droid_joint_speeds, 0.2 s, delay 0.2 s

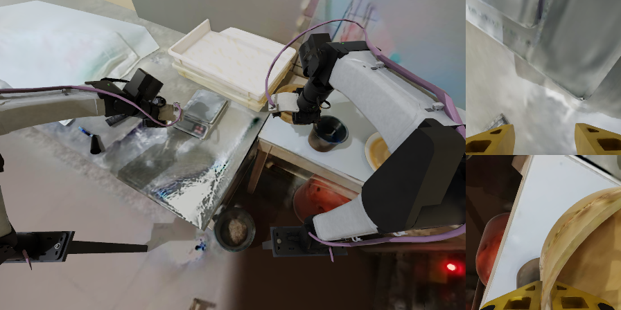R joints 5 92 78 -63 4 -81, 333 -384 161, 23 -5 -97, 97 -7 23, 4. L joints -42 130 101 -32 -13 55, 431 67 60, 50 -13 -85, -86 1 -51, 40. Camera -21 -177 615, 46 -1 -89, -2 -100 0

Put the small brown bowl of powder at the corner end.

[0.32, -0.03, -0.13, 0.12, -0.05, -0.24, 1.00, 0.35, 0.05, 0.19, -0.39, 0.25, -0.36, 0.45]
